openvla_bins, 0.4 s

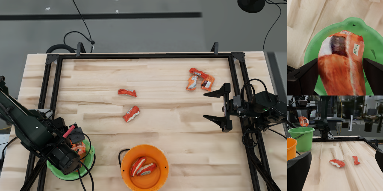R 233 38 891, -100 -9 2, 9 -93 37, 80. L -250 182 838, 12 29 95, 43 84 -32, 52. Camera 1040, 0 -39 -92

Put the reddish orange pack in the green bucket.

128 128 128 128 128 128 255 119 155 159 120 119 141 35
